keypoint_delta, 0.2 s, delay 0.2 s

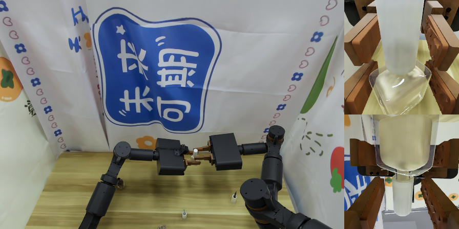R 77 704 549, -100 7 -4, 4 0 -100, 29. L 73 729 548, 96 26 11, 12 0 -99, 37. Camera 887, -2 68 74, 100 2 0

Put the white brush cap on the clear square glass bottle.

R481440504532606489535607498 L500500500496500537504500463
